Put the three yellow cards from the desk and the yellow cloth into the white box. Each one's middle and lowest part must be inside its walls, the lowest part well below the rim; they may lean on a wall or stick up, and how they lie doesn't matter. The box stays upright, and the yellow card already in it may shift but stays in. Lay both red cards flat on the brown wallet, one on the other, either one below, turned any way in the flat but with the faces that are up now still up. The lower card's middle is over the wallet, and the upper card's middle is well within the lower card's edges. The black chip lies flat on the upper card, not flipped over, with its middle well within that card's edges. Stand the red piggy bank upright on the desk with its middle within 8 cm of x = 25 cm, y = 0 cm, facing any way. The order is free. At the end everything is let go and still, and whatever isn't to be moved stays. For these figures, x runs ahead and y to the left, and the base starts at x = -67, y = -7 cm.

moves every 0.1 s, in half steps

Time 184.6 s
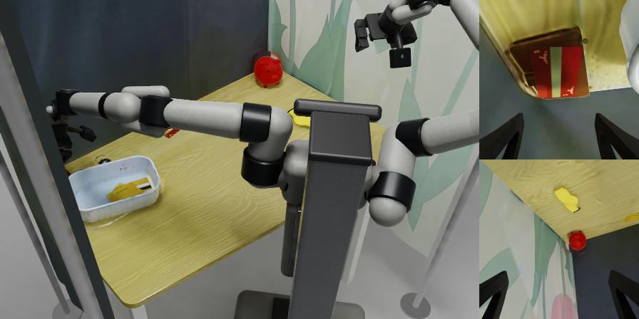C542 R586649519489587548402499479089e640640444 L368737507471594483551500414063e458664473

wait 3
L526496512500498500500
L554492523502494500500
L570490537504494499500
L566488535504492501500
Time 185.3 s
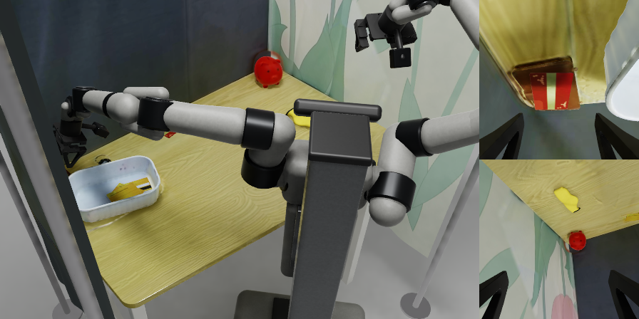C542 R586649519489587548402499479089e639640444 L377737511471594481554500416063e459661466

L564492535502492500500
L562494540502492500500
L561494544502494500500
L562498550502494498500
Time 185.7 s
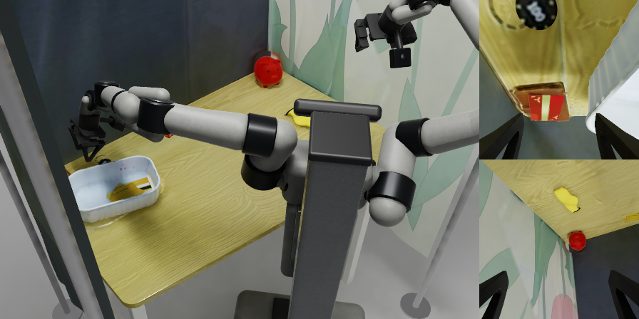C542 R586649519489587548402499479089e639640444 L389737516472594480560501420063e460658462

L562498556502494498500
L564500556502494498500
L564502554502494498500
L564504554502494498500
